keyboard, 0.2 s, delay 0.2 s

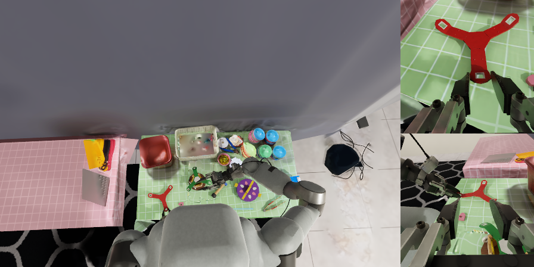R -25 1313 203, -91 32 -27, -24 11 96, 42. L -213 1452 85, -26 66 71, 92 -5 38, 26. Camera 1486, -1 93 36, 100 1 0

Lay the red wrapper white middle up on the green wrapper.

R> x1 L> d4 r15 w1 q2 l8 x26
